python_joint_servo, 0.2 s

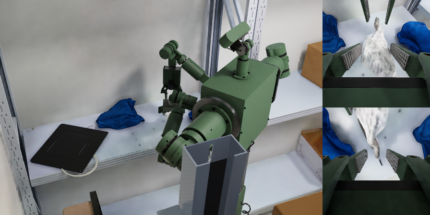R joints 159 -122 102 55 -27 -123 74, 504 -268 109, 1 0 -100, 89 46 1, 48. L joints -110 -125 156 -71 8 71 -19, 450 -190 98, 40 -53 -75, -80 -60 0, 70. Camera -507 1203 1290, 49 -67 -56, -81 -59 0
right.servo_j([2.782, -2.133, 1.776, 0.956, -0.465, -2.144, 1.297])
right.gripper.move(0.048)
left.servo_j([-1.919, -2.180, 2.730, -1.245, 0.135, 1.237, -0.333])
left.gripper.move(0.070)

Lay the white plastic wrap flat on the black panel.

right.gripper.move(0.050)
left.servo_j([-1.879, -2.120, 2.754, -1.392, 0.138, 1.314, -0.327])
left.gripper.move(0.063)
